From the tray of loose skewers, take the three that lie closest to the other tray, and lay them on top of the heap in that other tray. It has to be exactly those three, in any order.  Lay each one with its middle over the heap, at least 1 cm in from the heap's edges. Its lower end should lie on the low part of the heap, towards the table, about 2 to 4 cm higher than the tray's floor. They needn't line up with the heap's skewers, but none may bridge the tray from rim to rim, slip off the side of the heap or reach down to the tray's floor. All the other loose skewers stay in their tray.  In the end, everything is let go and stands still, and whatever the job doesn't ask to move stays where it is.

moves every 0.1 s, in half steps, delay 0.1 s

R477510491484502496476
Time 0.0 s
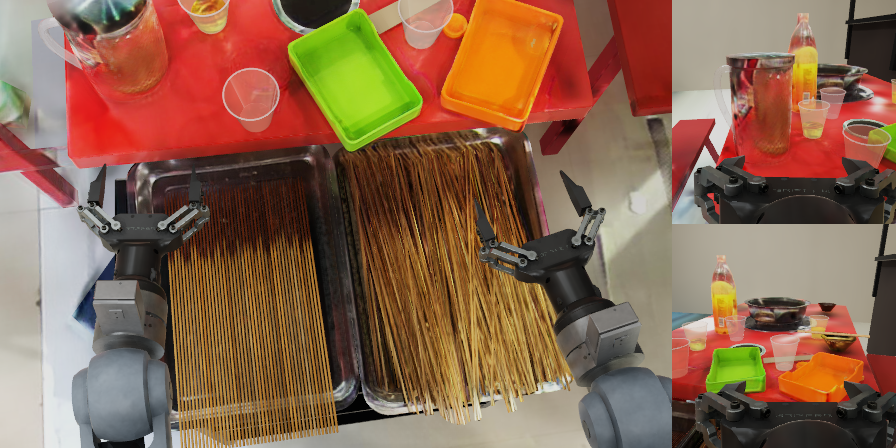C574 R552761341469525592595498532104e597742185 L444767351499528596600501501103e457759189

R454520480470504494477
R436504480470502496460e503528543
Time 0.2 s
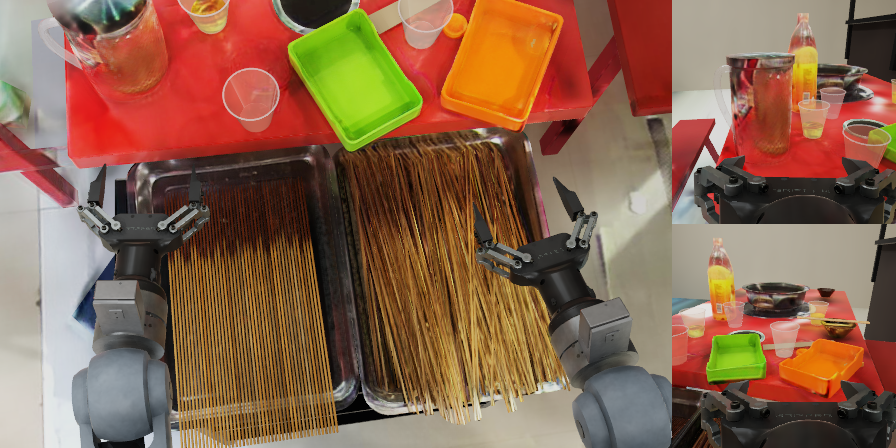C574 R548765339472537588595499530084e596744187 L444767351499528596600501501103e457759189

R440508481470502494472e514534564
R438510480471502492460
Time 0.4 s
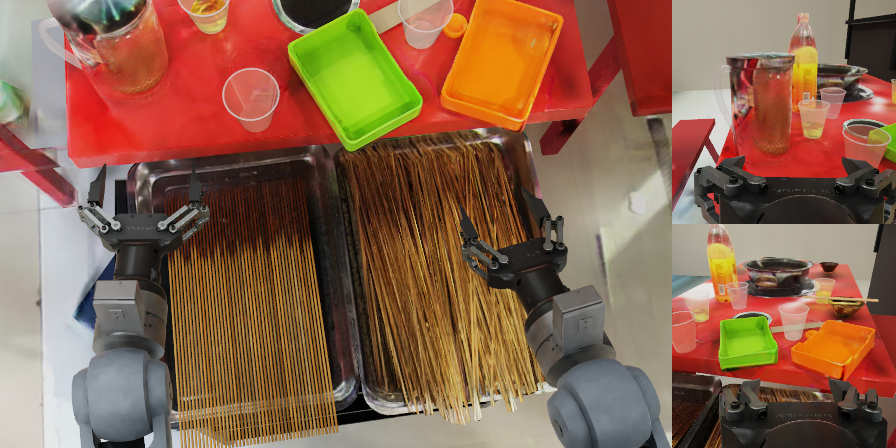C574 R543767337475549584596500529061e599747194 L444767351499528596600501501103e457759189

R436514480468502494472
R441536469460502485460e662474792
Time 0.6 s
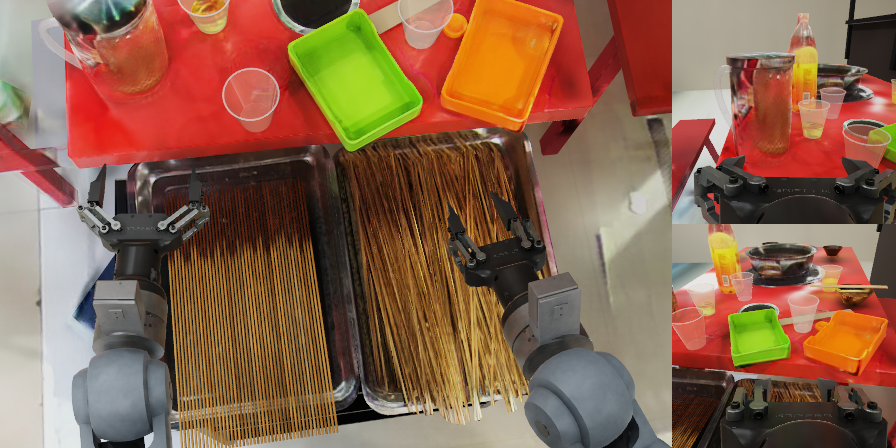C574 R537766337475553581596505527038e610748209 L444767351499528596600501501103e457759189

R441552459452502480472e578486773
R445558457451502476483e506498736
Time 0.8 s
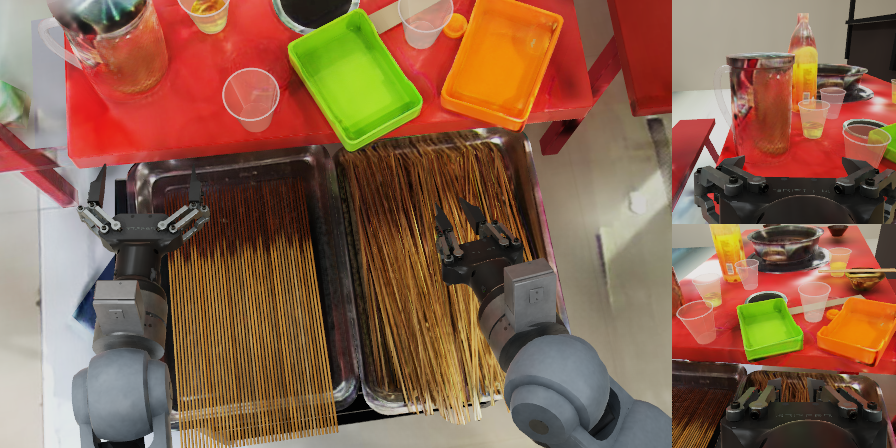C574 R530769334476563574597508525015e618748229 L444767351499528596600501501103e457759189

R446556463453500476495e453510690
R443550475461498485500e449504641
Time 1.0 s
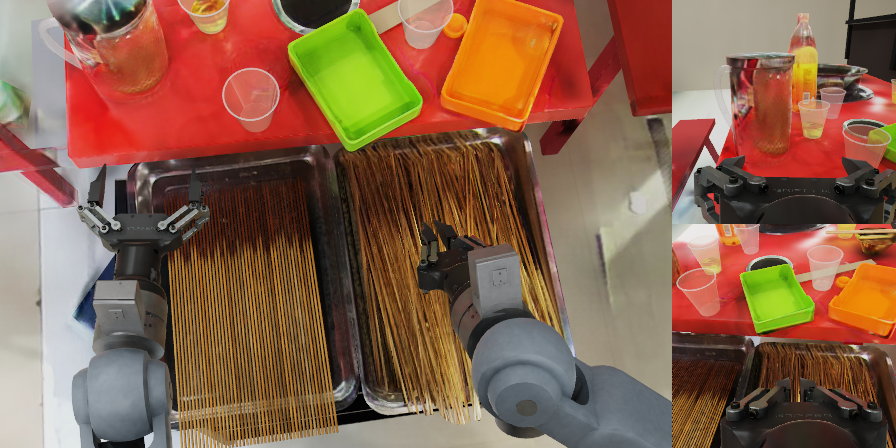C574 R525776328482578560597504523011e616748247 L444767351499528596600501501103e457759189

R464518498483500492500
R472522495481504490500
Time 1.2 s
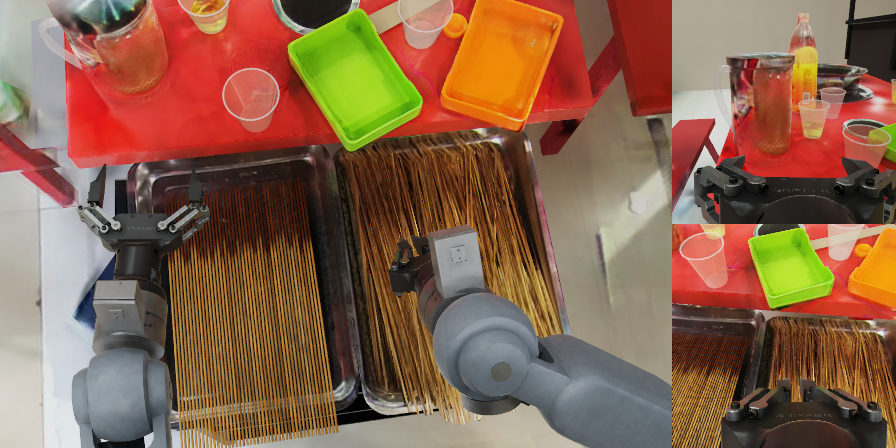C574 R520779327482583553597506523011e615743265 L444767351499528596600501501103e457759189

R486512502487502488500e514316731
R487526505482506484500e471352676
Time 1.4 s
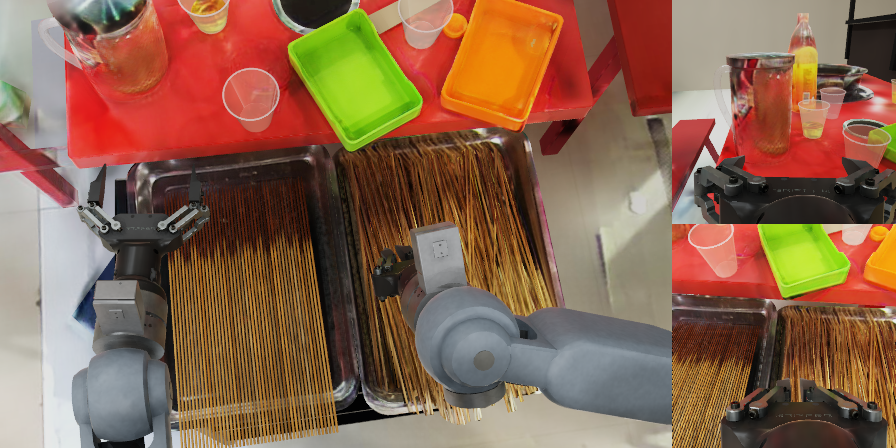C574 R515781324483587547597507523011e616729285 L444767351499528596600501501103e457759189

R477536505476506485500
R472526501483502494500
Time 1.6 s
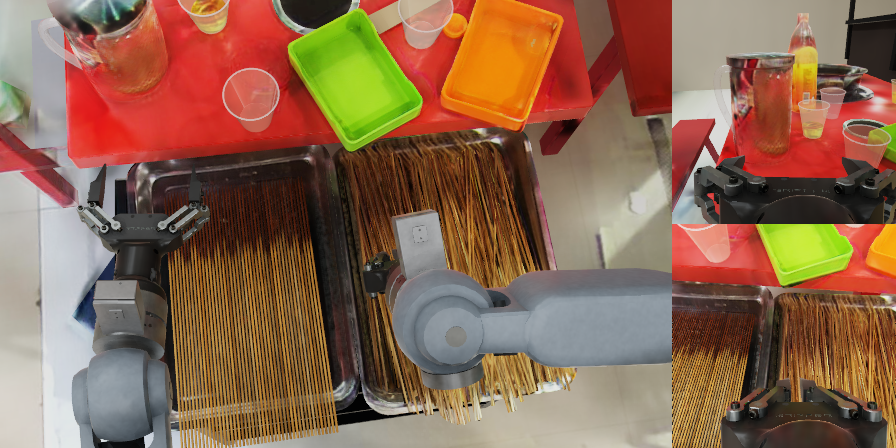C574 R513784323489592539598503521011e612719297 L444767351499528596600501501103e457759189

R474530499483504494500e457476539
R460544483473504493500e438478547
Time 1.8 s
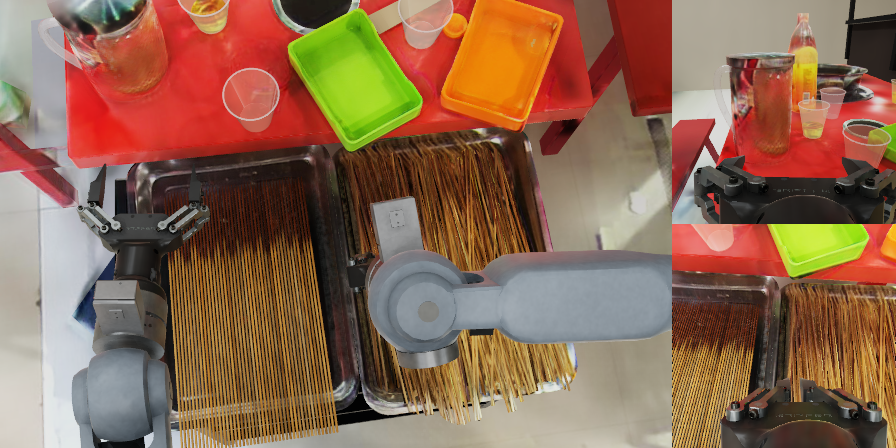C574 R510788322491594532598503519011e606717302 L444767351499528596600501501103e457759189

R468528500485502494500
R476532499485504494500
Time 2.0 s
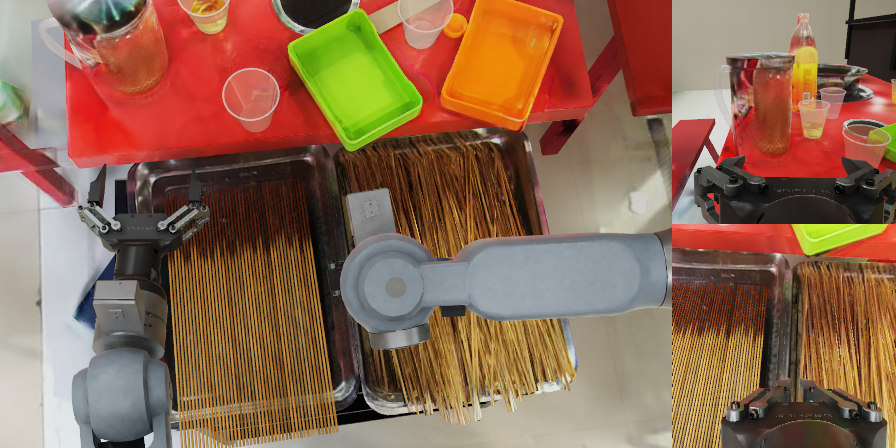C574 R506790322493596526598502518011e601716305 L444767351499528596600501501103e457759189

R469538486477504493500e450484528
R469536492478504495500e450474532
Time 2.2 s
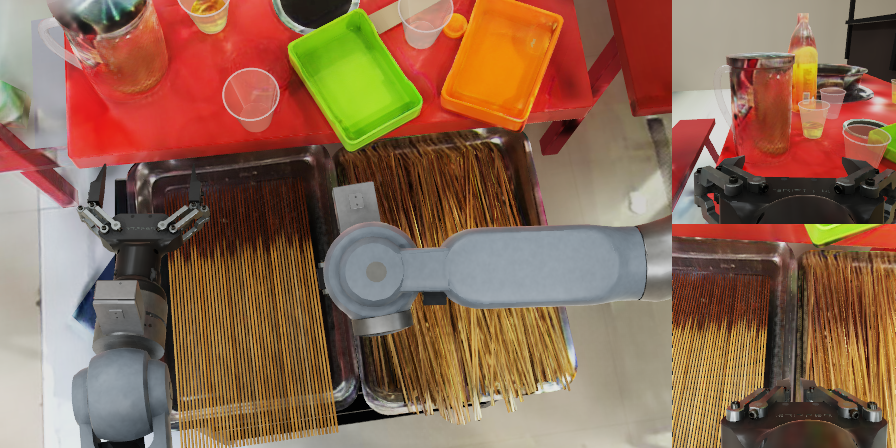C574 R502795318495599516598502517011e597715307 L444767351499528596600501501103e457759189

R487518508492502497500
R492518503493502495500
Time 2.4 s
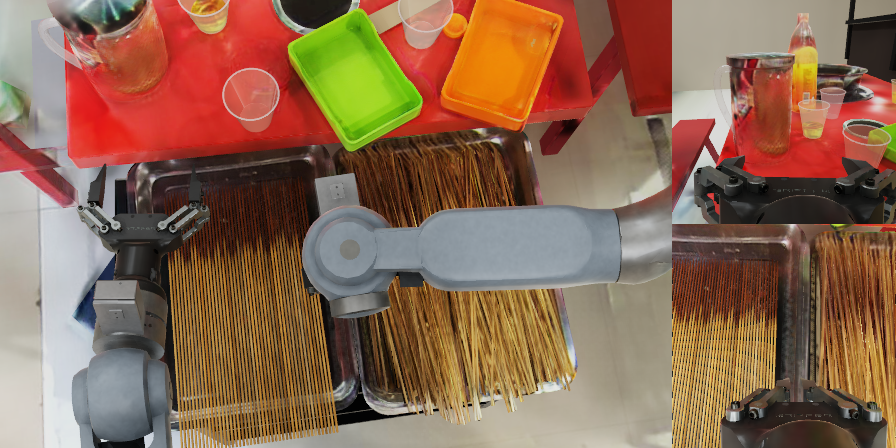C574 R501797319496599513599502516011e593714310 L444767351499528596600501501103e457759189

R485518494490502497500e467474520
R484518498490502497500e469464524
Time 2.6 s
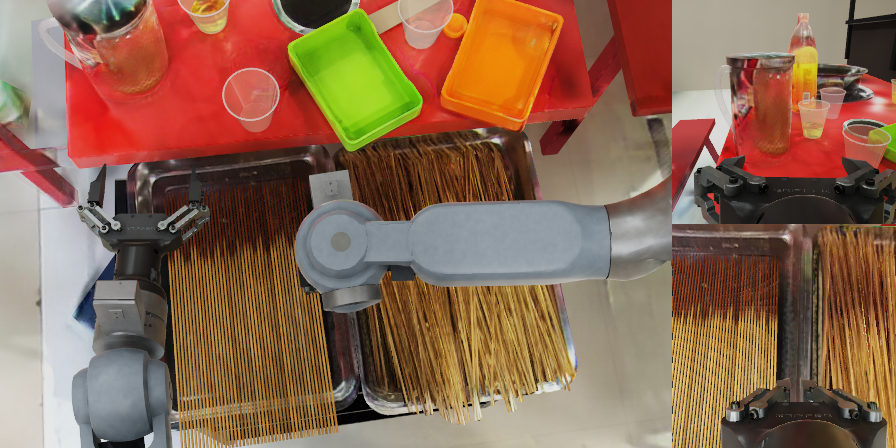C574 R498799317497600508599502515011e590712311 L444767351499528596600501501103e457759189

R491514505495500495500
R492512501494500497500
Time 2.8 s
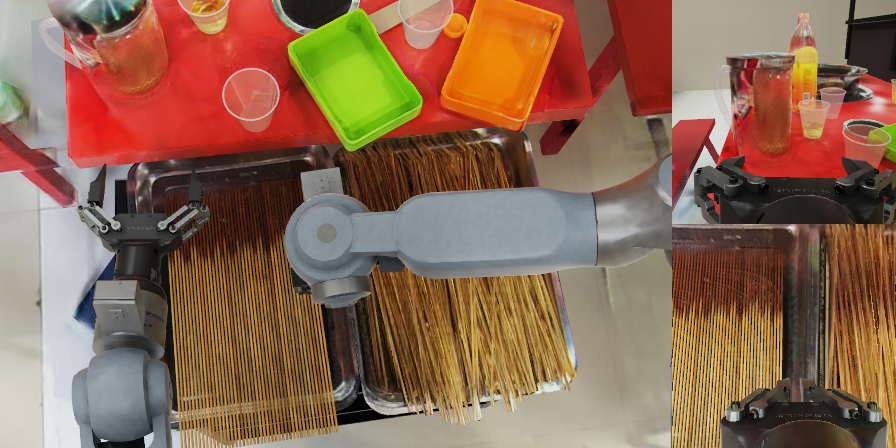C574 R497800318498600506599501515011e588710313 L444767351499528596600501501103e457759189

R492512497494502499500
R492512499494502499500e483484510
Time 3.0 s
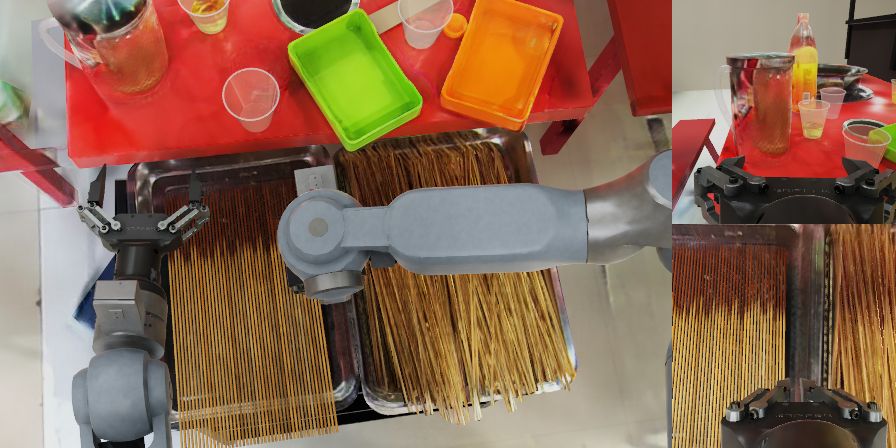C574 R497801318499600504599501515011e586709313 L444767351499528596600501501103e457759189

R491512495492500499500e478482511
R494508503
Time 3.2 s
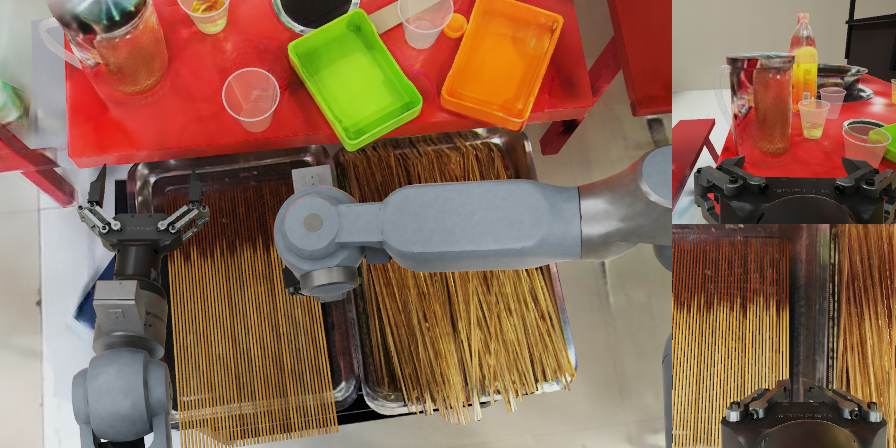C574 R495802316499600500599501515011e585708314 L444767351499528596600501501103e457759189

R498506504
hold
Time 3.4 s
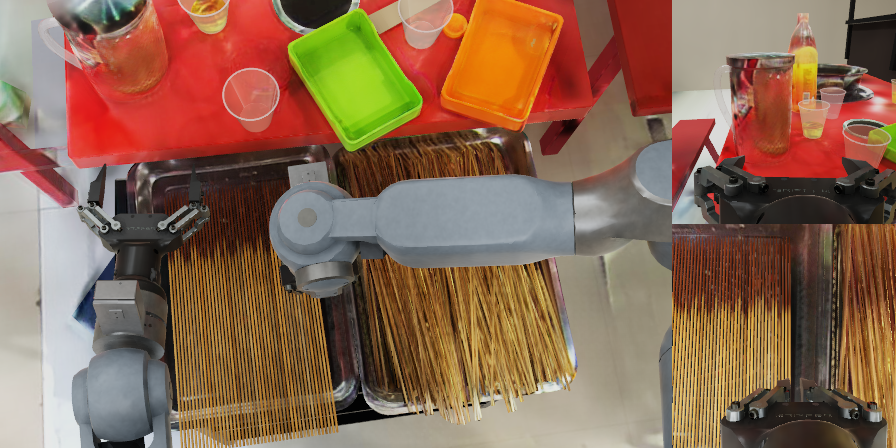C574 R495802317499600500599501514011e584708314 L444767351499528596600501501103e457759189

hold
hold
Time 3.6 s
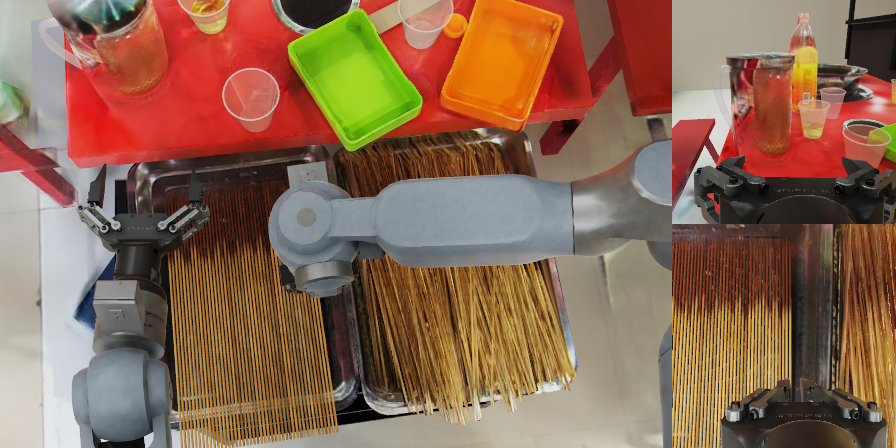C574 R495803317499600500599501514011e584708314 L444767351499528596600501501103e457759189

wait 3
R500508500
R500512500
R500516498
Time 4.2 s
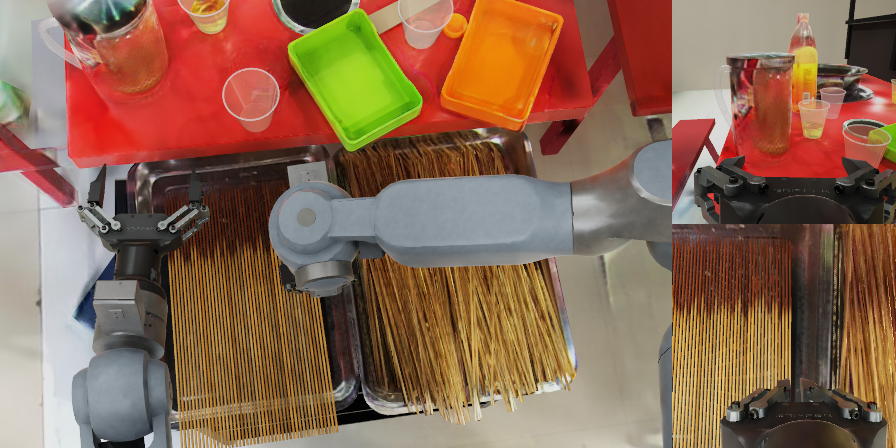C574 R495804317499600500599501514011e583708314 L444767351499528596600501501103e457759189

R500516500
R500516500
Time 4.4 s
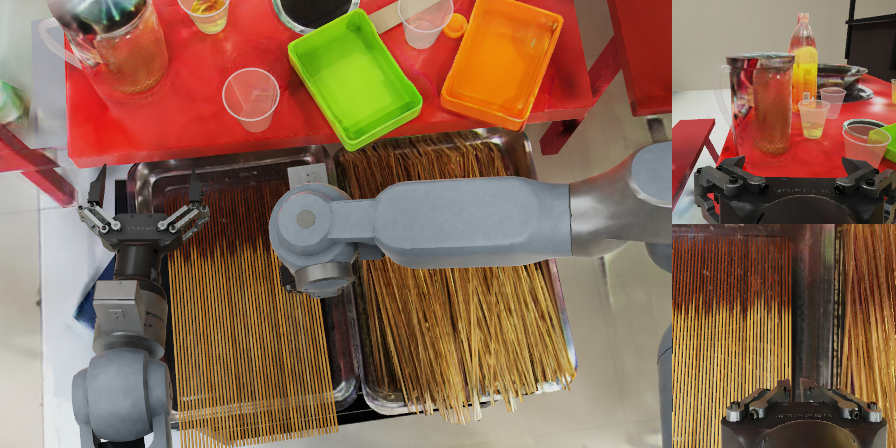C574 R495805317499600500599501515011e583709314 L444767351499528596600501501103e457759189

R500516500
R500516498
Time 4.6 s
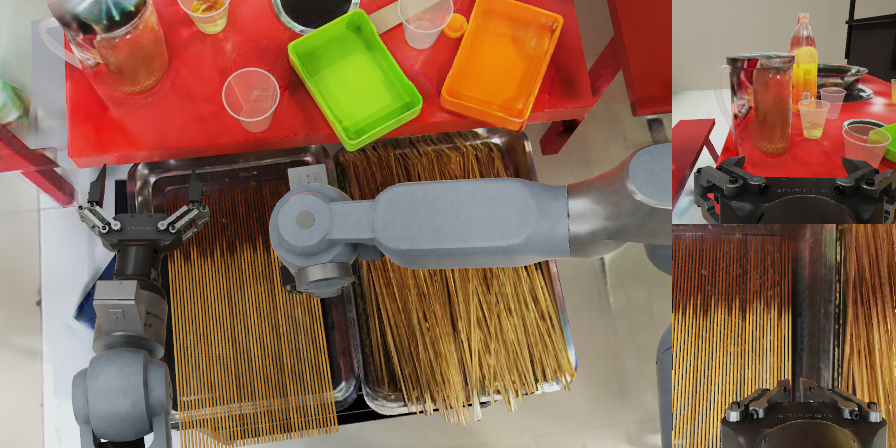C574 R495807317499600500599501515011e583709314 L444767351499528596600501501103e457759189

R500516500
R500510500
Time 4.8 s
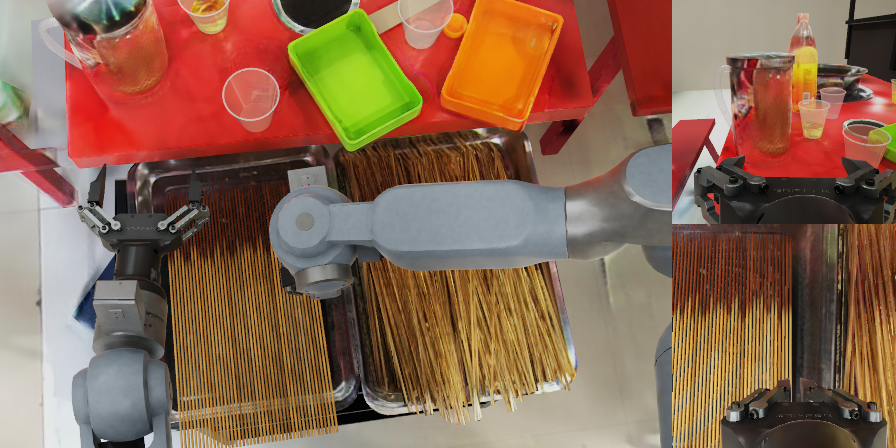C574 R495808318499600500599501515011e583710314 L444767351499528596600501501103e457759189

R500510498
R500514498
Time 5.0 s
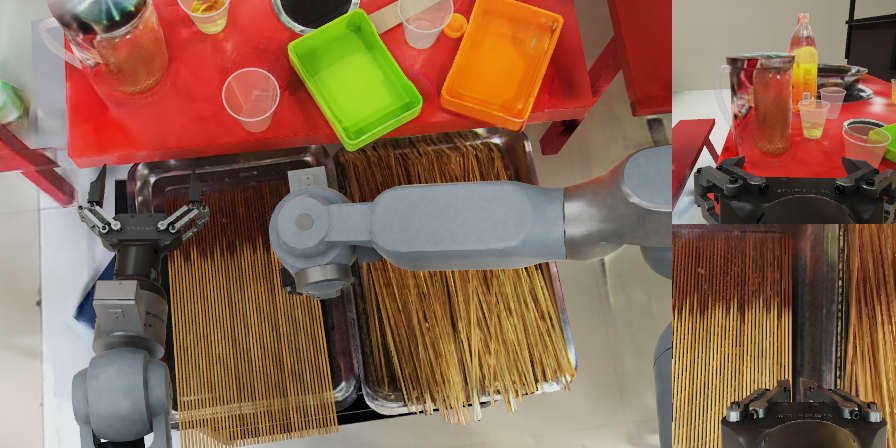C574 R495809318499600500599501514011e582710313 L444767351499528596600501501103e457759189

R502518496
R502516498
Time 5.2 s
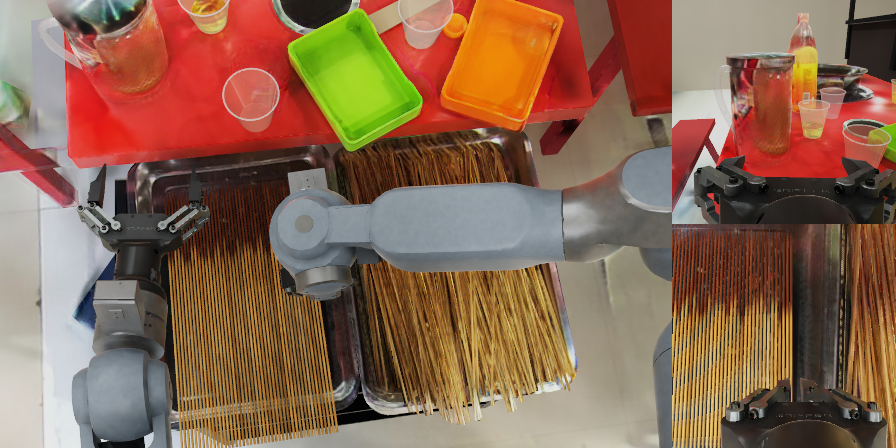C574 R495811318499600500599501515011e582711313 L444767351499528596600501501103e457759189

R500512498
R502512498
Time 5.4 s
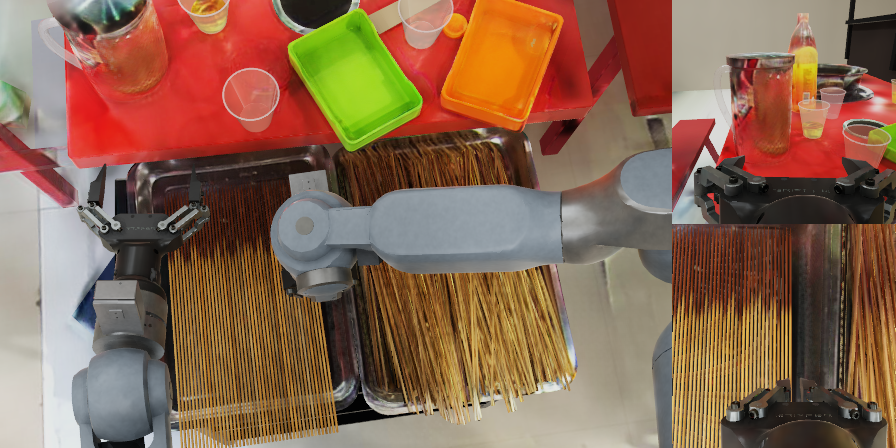C574 R495812318499600500599501514011e582711313 L444767351499528596600501501103e457759189

R506512499
R506510499
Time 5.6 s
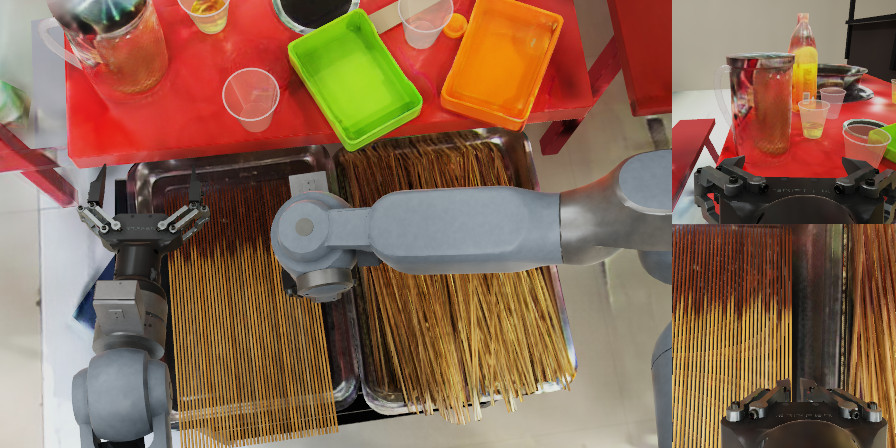C574 R495813317499600500599501515011e582712313 L444767351499528596600501501103e457759189

R504504500
hold
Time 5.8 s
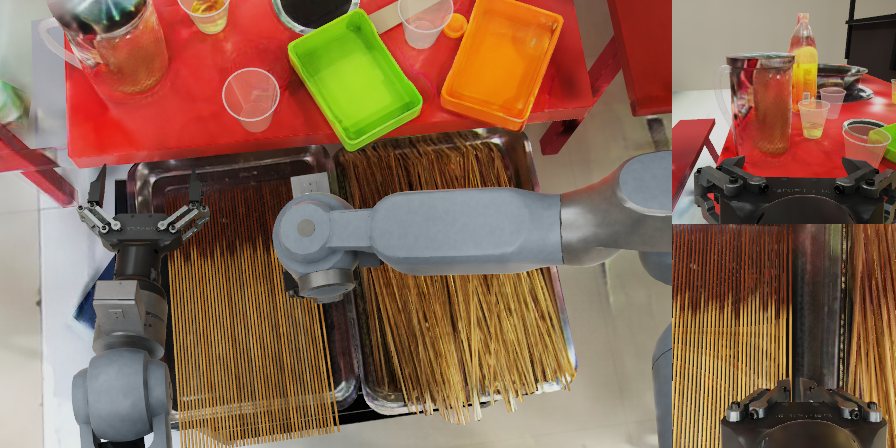C574 R495813318499600500599501515011e582712313 L444767351499528596600501501103e457759189

hold
hold
R500502500498500498489
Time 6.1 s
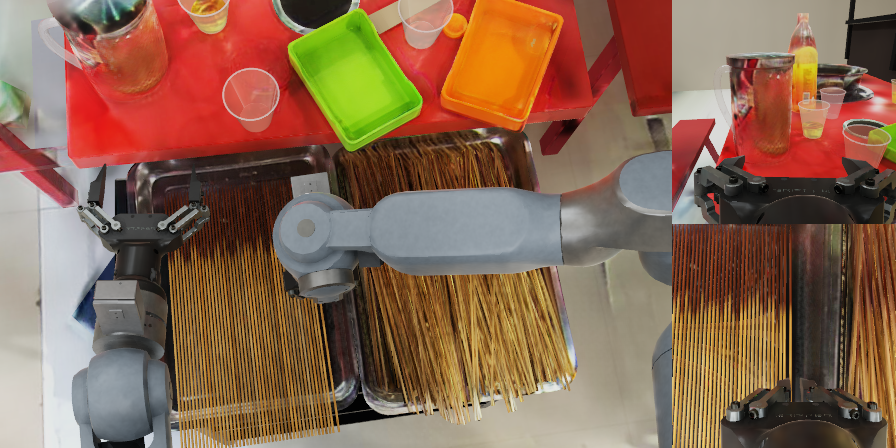C574 R495813318499600500599501515011e582712313 L444767351499528596600501501103e457759189

R500502498498500498489
R498500500500500500495
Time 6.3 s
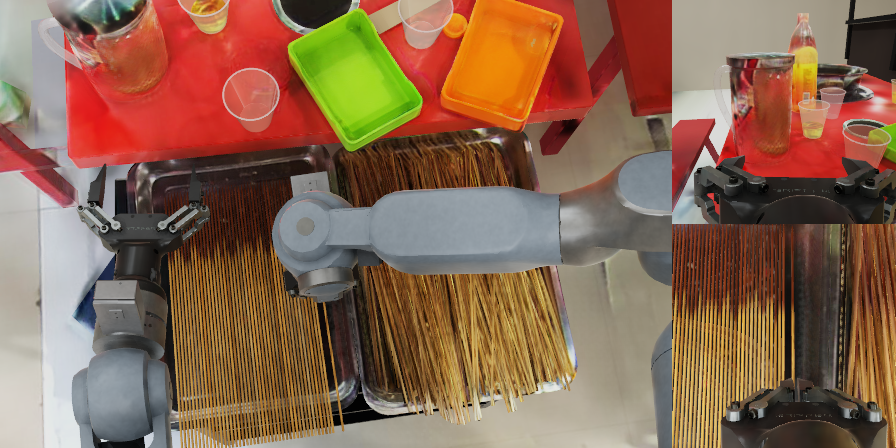C574 R496813318500600500599500515002e582712313 L444767351499528596600501501103e457759189

hold
hold
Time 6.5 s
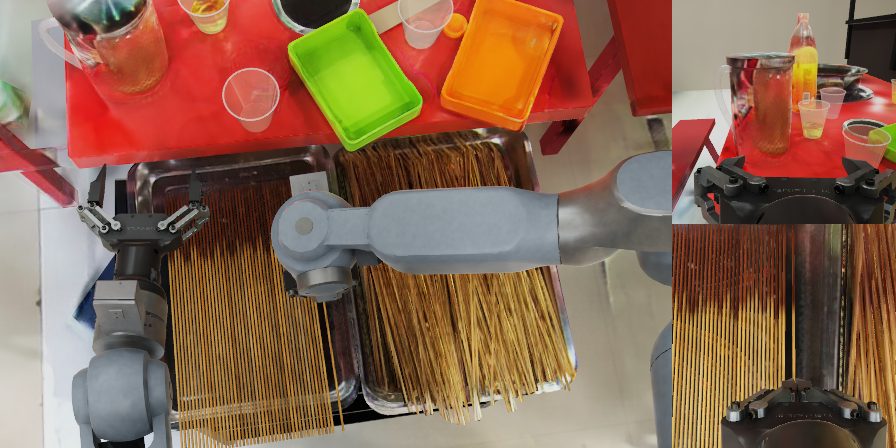C574 R496813318500600500599500515002e582712313 L444767351499528596600501501103e457759189

hold
R500482496
R501466494
R499434488504500502498
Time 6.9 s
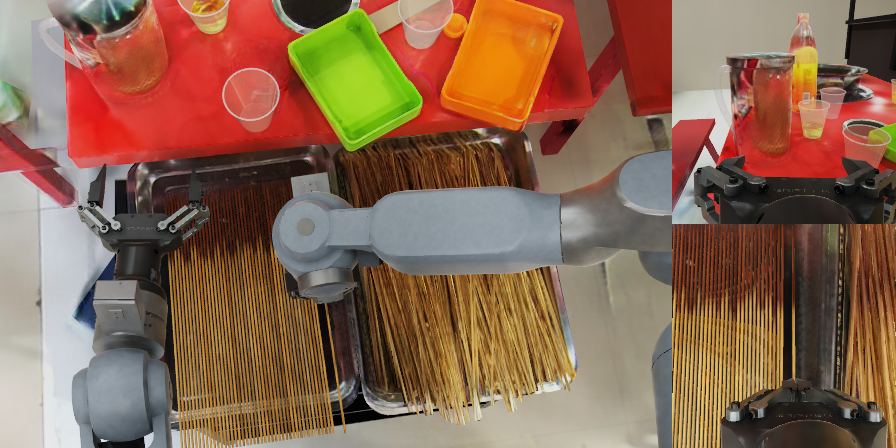C574 R496811316500600499599500515002e583711313 L444767351499528596600501501103e457759189

R502412480508500503499
R509412479508498503498
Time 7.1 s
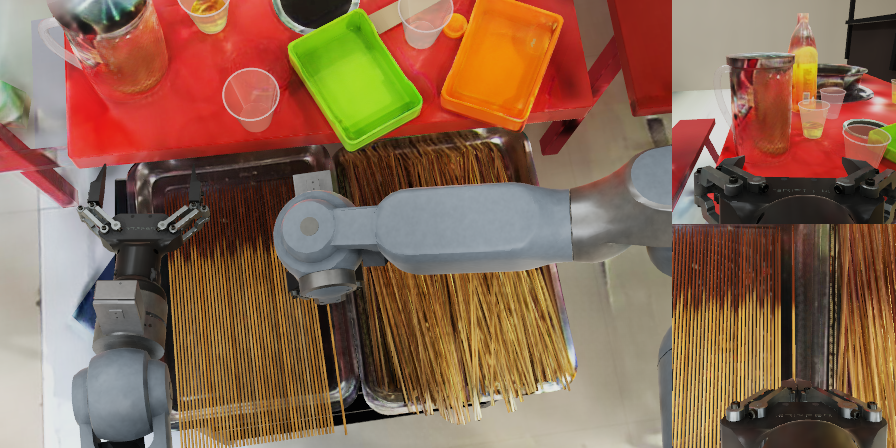C574 R497803315500600502599500514002e585708314 L444767351499528596600501501103e457759189

R514420484506498503498
R511454493
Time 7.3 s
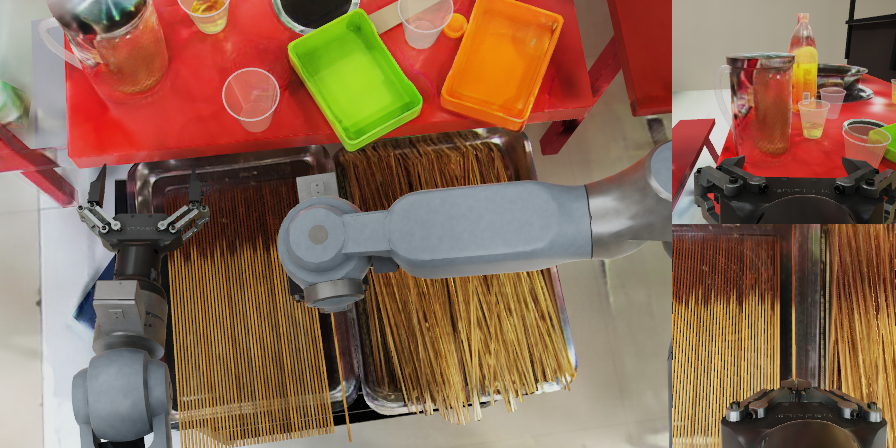C574 R499795313500600504599500514002e588705315 L444767351499528596600501501103e457759189

R498482500e501484506
Re498490504
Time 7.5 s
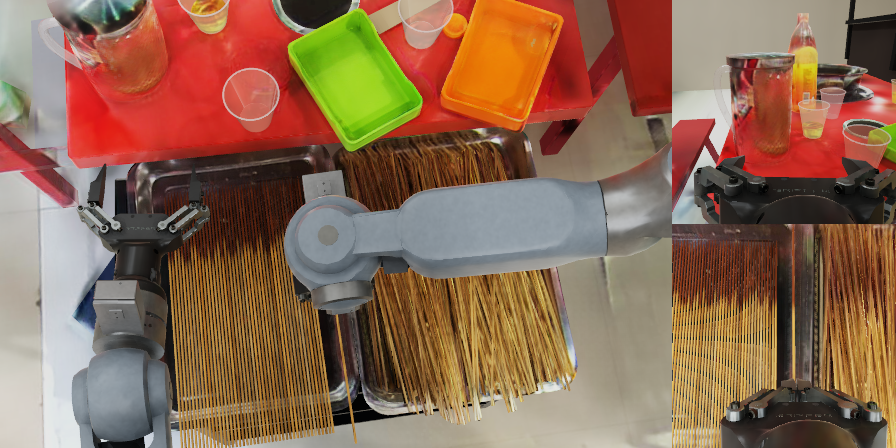C574 R499793313499600504599500514002e589703315 L444767351499528596600501501103e457759189

hold
hold
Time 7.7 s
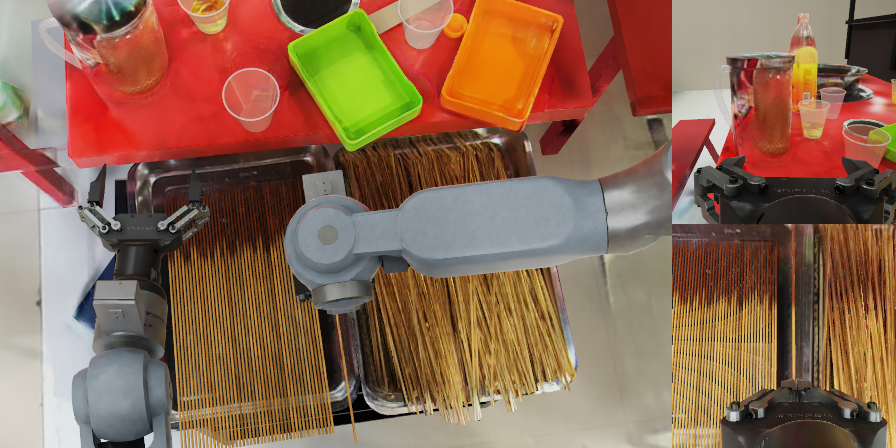C574 R499793313499600504599500514002e589703315 L444767351499528596600501501103e457759189

hold
R530498504
R560498507
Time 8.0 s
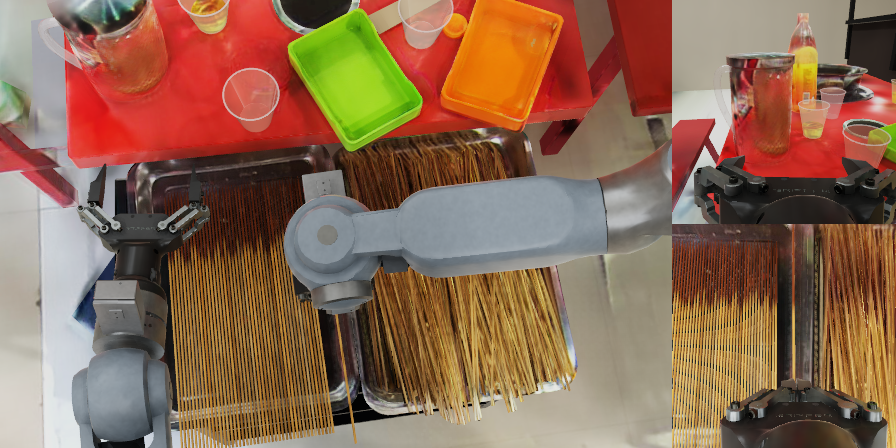C574 R501792313499600504599501514002e592702315 L444767351499528596600501501103e457759189

R559498509
R554500506
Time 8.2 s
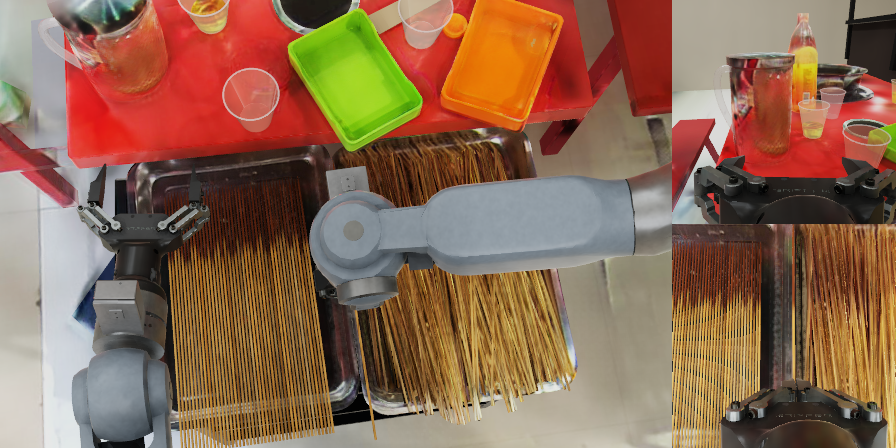C574 R508793314499600504599500514002e597701313 L444767351499528596600501501103e457759189

R564502508500496500498e558472487
R558504507e548470490
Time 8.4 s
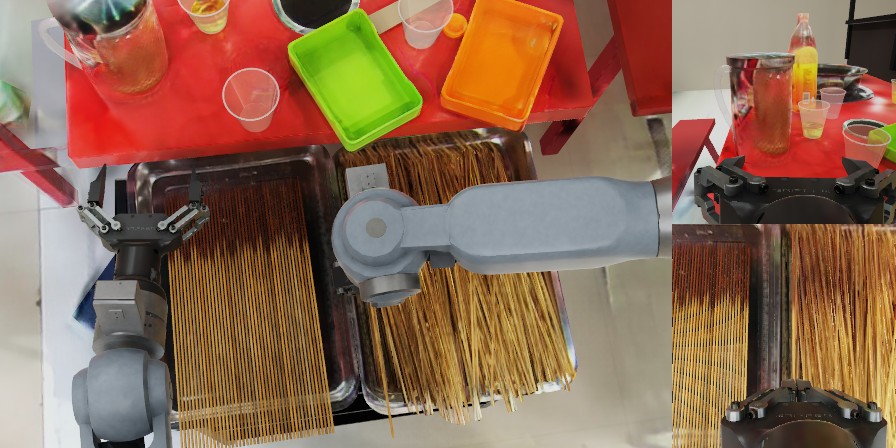C574 R514793315499600504599501515002e603699312 L444767351499528596600501501103e457759189

R556506507
R564512508
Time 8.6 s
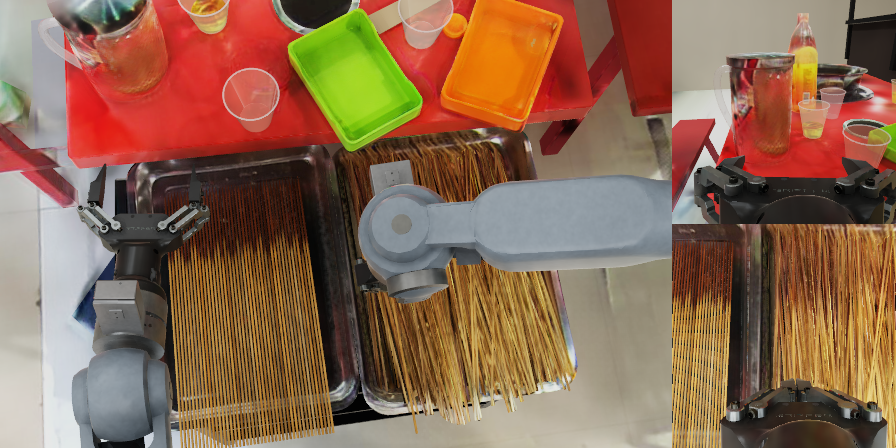C574 R519793316499600504599501516002e608696310 L444767351499528596600501501103e457759189

R560514507
R556516503
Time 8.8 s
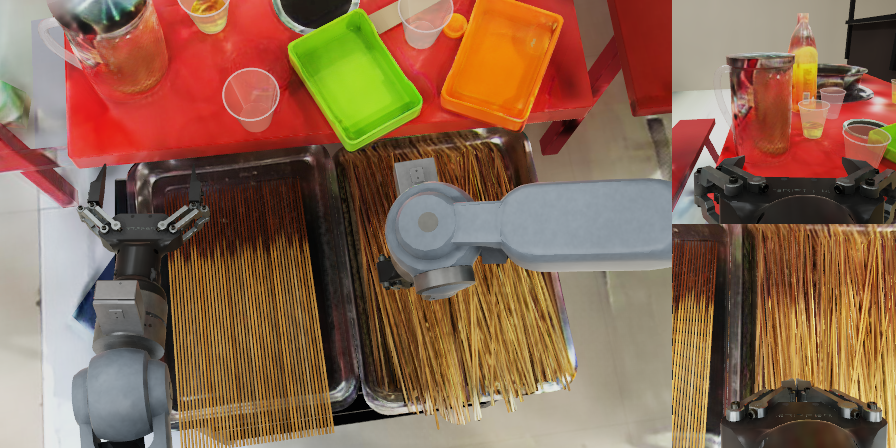C574 R526795318499600505599500515002e613695308 L444767351499528596600501501103e457759189

R556520501498496500498
R554520503
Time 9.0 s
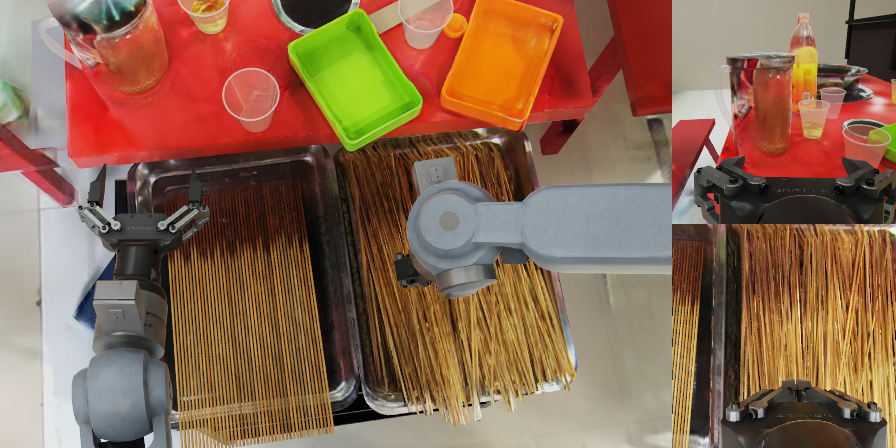C574 R532797318499600504599500516002e618694305 L444767351499528596600501501103e457759189

R532514500
R520518498
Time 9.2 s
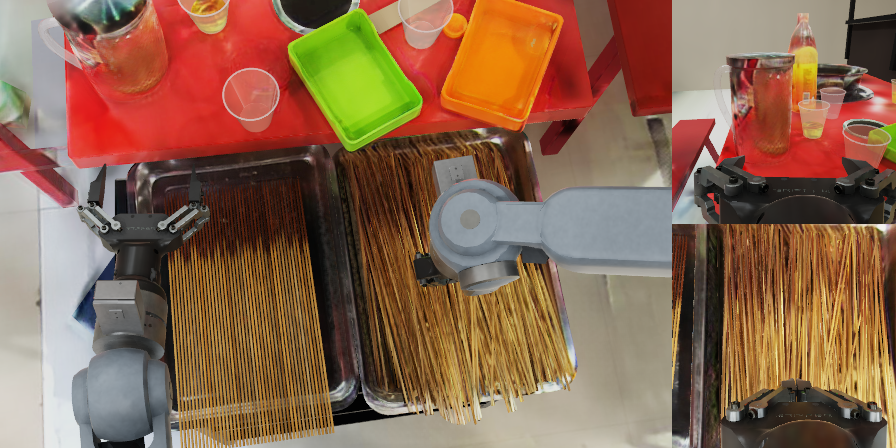C574 R536798319499600504599500516002e621694304 L444767351499528596600501501103e457759189

R514524498
R514526498
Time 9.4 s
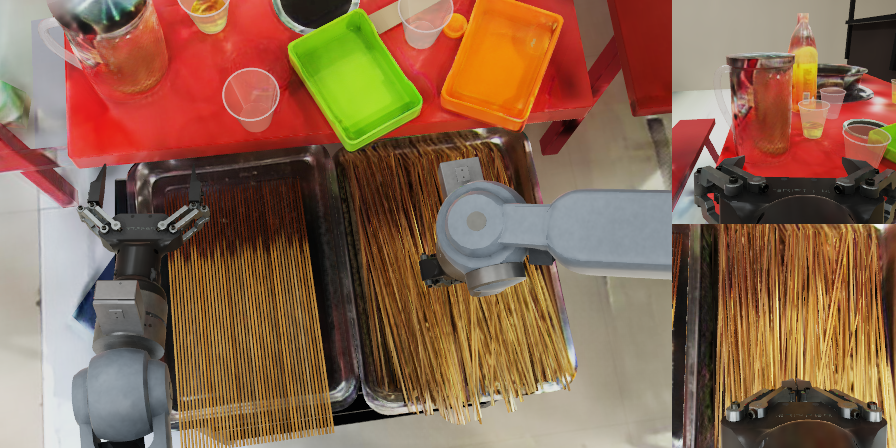C574 R537800319499600504599501517002e621694303 L444767351499528596600501501103e457759189

R512522499
R512518499
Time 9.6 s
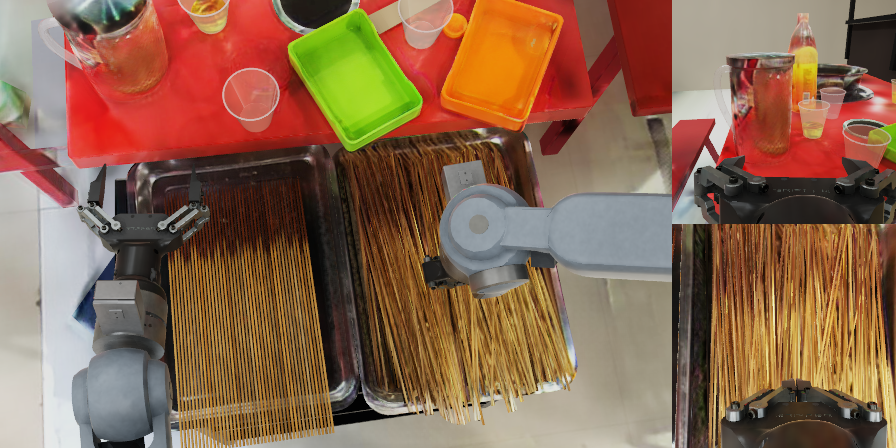C574 R538802319499600504599501517002e622695302 L444767351499528596600501501103e457759189

R512516501
R510516501
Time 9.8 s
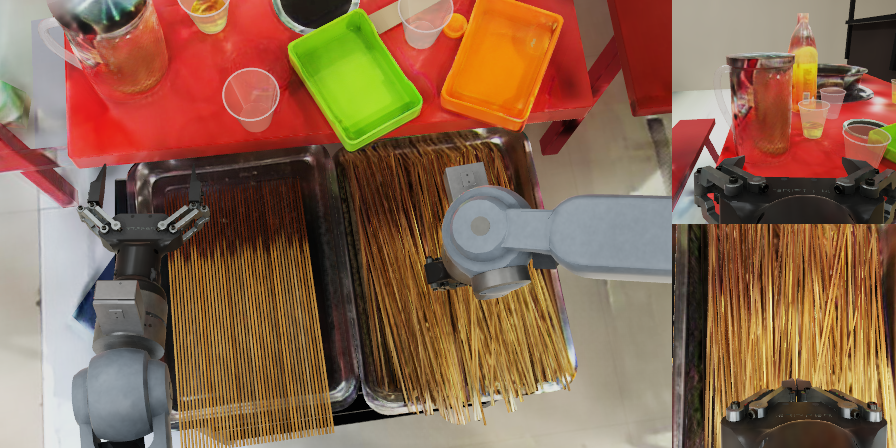C574 R538803319499600504599501517002e622695302 L444767351499528596600501501103e457759189

R510516499
R510514499
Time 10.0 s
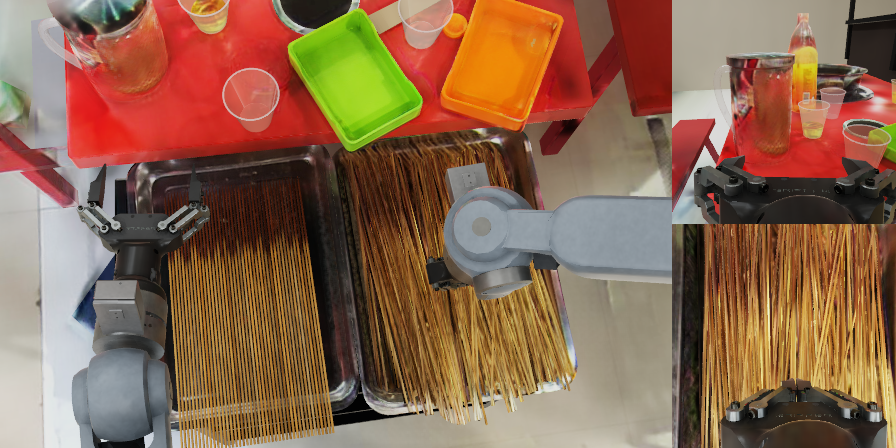C574 R539805319499600504599501517002e622696302 L444767351499528596600501501103e457759189

R508510499500500500514
R504506500500500500513
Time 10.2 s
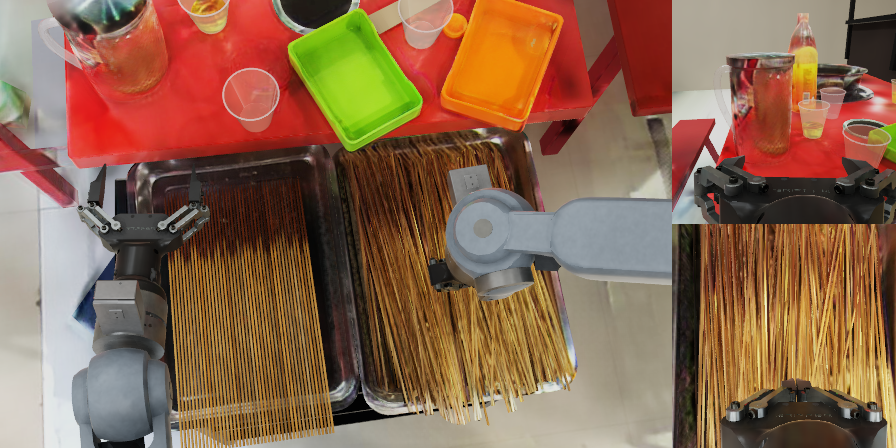C574 R539806319499600504599501517004e623696301 L444767351499528596600501501103e457759189

R502504498500500500510
hold
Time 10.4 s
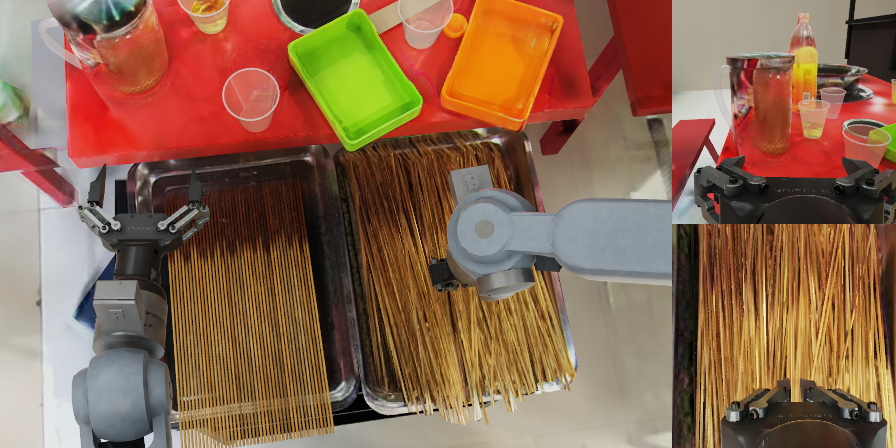C574 R540806319499600505599501517013e623696301 L444767351499528596600501501103e457759189

hold
hold
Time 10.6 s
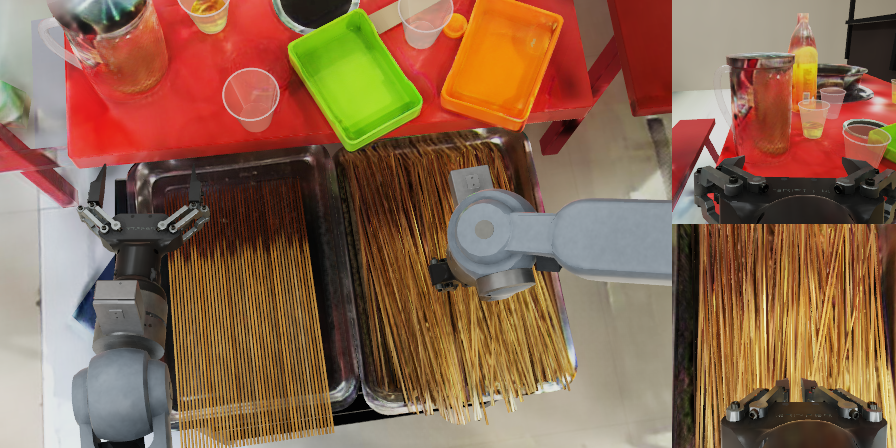C574 R540806319499600504599501517013e623696301 L444767351499528596600501501103e457759189

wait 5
R480470500
R458442499498502500500
R429448504
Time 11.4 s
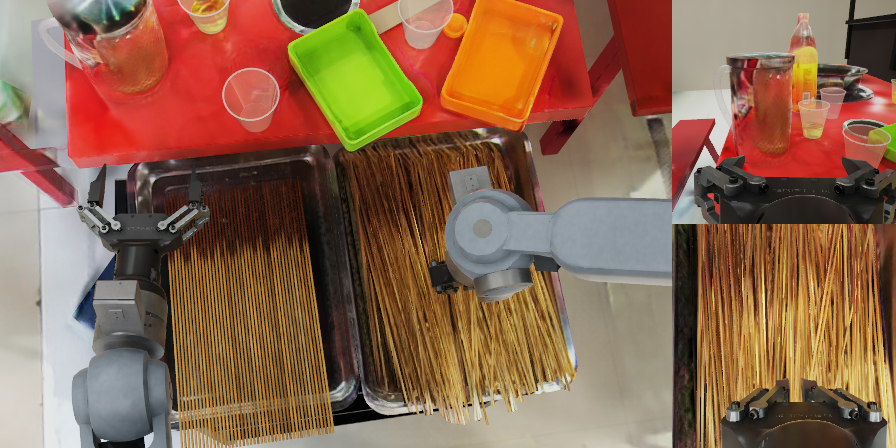C574 R537801318500600503599500516013e620696303 L444767351499528596600501501103e457759189

R423474505
R439490501
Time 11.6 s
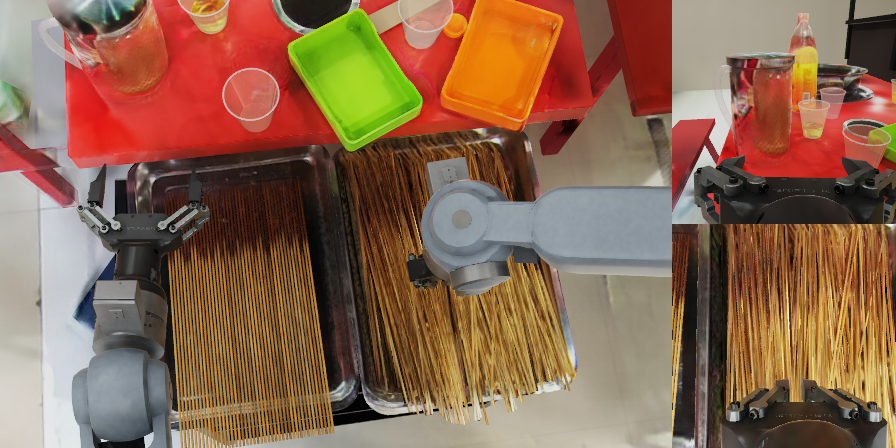C574 R529799317499600503599501516013e615696306 L444767351499528596600501501103e457759189

R441490505498500500500
R435492504
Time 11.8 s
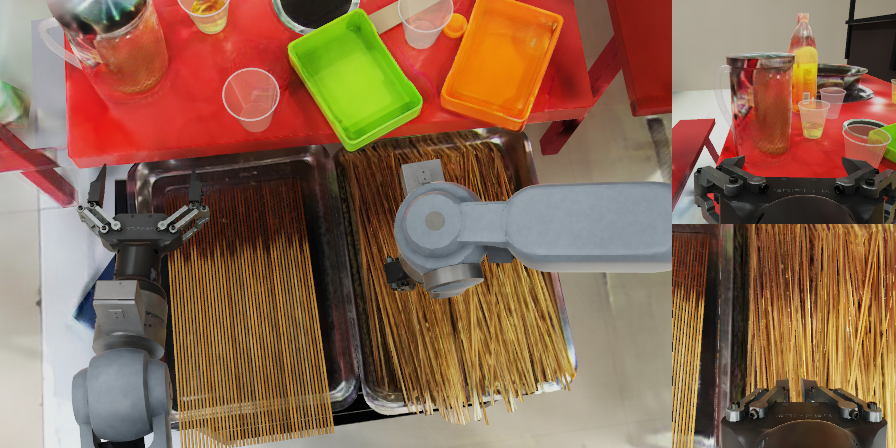C574 R523798317499600502599500516013e609697309 L444767351499528596600501501103e457759189

R439494507
R441498505500502500500
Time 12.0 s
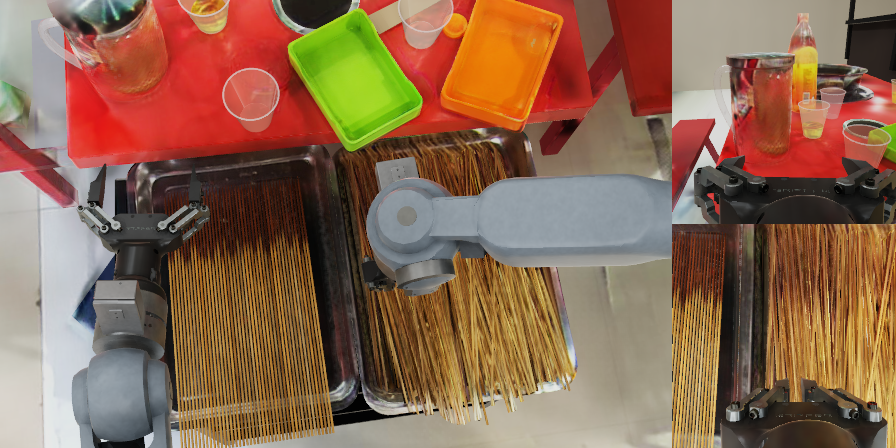C574 R516798317499600502599501517013e604698312 L444767351499528596600501501103e457759189

R433500504
R439500503
